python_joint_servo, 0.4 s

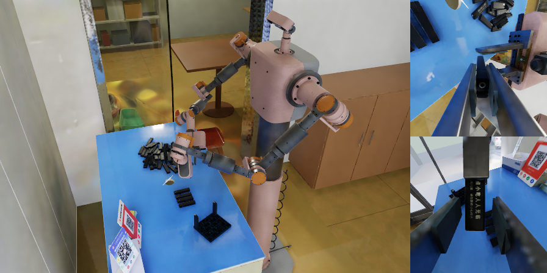R joints 136 -78 -145 -78 83 37 -34, 476 75 163, 28 90 -34, 93 -35 -14, 33. L joints -131 -95 111 -73 -61 110 -26, 493 109 187, -34 -64 -69, -15 -69 71, 10. Camera 825 1243 1141, -28 -78 -56, -94 34 0
right.servo_j([2.382, -1.356, -2.530, -1.357, 1.449, 0.649, -0.588])
right.gripper.move(0.033)
left.servo_j([-2.291, -1.661, 1.934, -1.279, -1.057, 1.917, -0.446])
left.gripper.move(0.010)

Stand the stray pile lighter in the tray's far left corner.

right.servo_j([2.385, -1.349, -2.522, -1.367, 1.447, 0.665, -0.572])
right.gripper.move(0.032)
left.servo_j([-2.296, -1.662, 1.931, -1.285, -1.060, 1.925, -0.456])
left.gripper.move(0.000)
